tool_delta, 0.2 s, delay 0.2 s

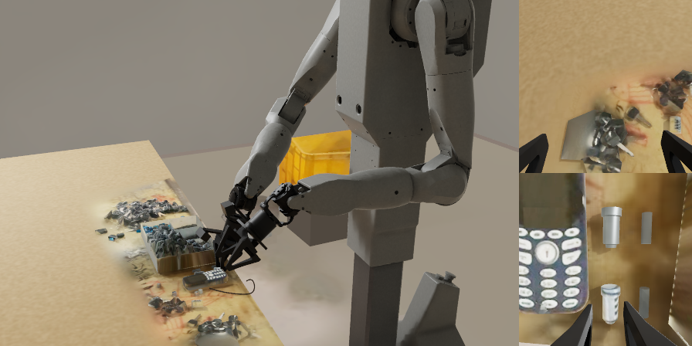R -110 855 1555, -31 94 -15, -43 0 90, 25. L -82 687 1281, -72 61 -33, -30 14 94, 89. Base. Head 0 57. Camera 874, 0 34 94, 100 0 0

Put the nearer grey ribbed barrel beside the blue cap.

R507500506499502500501 L500500500500500500500 B500500500
